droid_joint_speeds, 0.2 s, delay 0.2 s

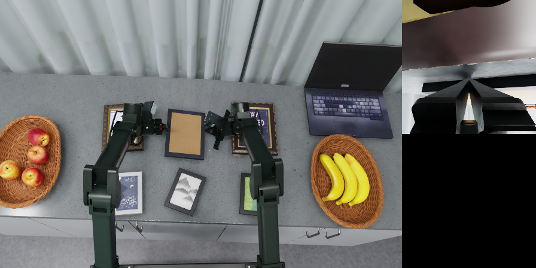R joints 5 144 113 -34 -43 -54, 542 -72 11, 23 70 -67, -94 33 2, 0. L joints -6 134 101 -25 30 -9, 547 106 38, 42 -56 -72, 23 83 -52, 10. Camera -8 2 1135, 43 -4 -90, -1 -100 4

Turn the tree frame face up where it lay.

[-0.06, -0.02, 0.00, 0.02, 0.11, -0.02, 1.00, 0.01, -0.07, -0.24, 0.64, 0.31, -1.05, 0.57]
